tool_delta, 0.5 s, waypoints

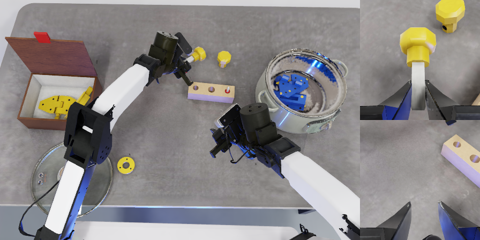R 110 757 319, -46 72 51, 74 -1 68, 30. L 25 814 576, 46 70 55, 57 24 -78, 14. Camera 882, 1 91 41, 100 -1 0

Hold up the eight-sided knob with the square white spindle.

R489511469501499499501 L508527428509477537486
